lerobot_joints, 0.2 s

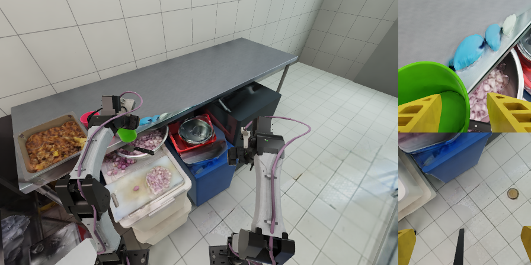R joints -13 77 97 -83 -5 -10, 273 -276 309, 45 0 -89, -2 -100 0, 94. L joints 0 106 113 -46 3 10, 513 226 319, 78 -5 -63, -14 -98 -10, 39. Camera -127 -69 877, 70 -4 -71, -5 -100 1
{"right_j1.pos": -12.5, "right_j2.pos": 77.0, "right_j3.pos": 96.6, "right_j4.pos": -83.4, "right_j5.pos": -5.1, "right_j6.pos": -10.2, "right_grip.pos": 100, "left_j1.pos": 0.3, "left_j2.pos": 105.8, "left_j3.pos": 112.5, "left_j4.pos": -45.9, "left_j5.pos": 3.1, "left_j6.pos": 10.1, "left_grip.pos": 41}

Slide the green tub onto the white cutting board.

{"right_j1.pos": -12.5, "right_j2.pos": 77.0, "right_j3.pos": 96.6, "right_j4.pos": -83.4, "right_j5.pos": -5.1, "right_j6.pos": -10.2, "right_grip.pos": 100, "left_j1.pos": 0.4, "left_j2.pos": 109.0, "left_j3.pos": 113.1, "left_j4.pos": -43.5, "left_j5.pos": 3.1, "left_j6.pos": 10.3, "left_grip.pos": 42}
